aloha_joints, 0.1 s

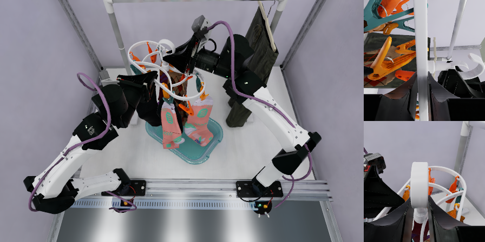R joints 42 91 108 -4 -30 7, 289 70 529, 30 94 19, 95 -30 -1, 17. L joints -48 57 79 -26 -35 -86, 259 120 479, 97 -23 -4, 2 -11 99, 12. Camera -184 7 962, 49 3 -87, 1 -100 -3
[-0.845, 0.990, 1.387, -0.452, -0.605, -1.494, 0.14, 0.726, 1.587, 1.877, -0.073, -0.519, 0.116, 0.19]

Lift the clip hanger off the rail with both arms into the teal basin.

[-0.987, 0.965, 1.196, -0.279, -0.761, -1.538, 0.00, 0.654, 1.493, 1.634, 0.087, -0.658, 0.147, 0.00]
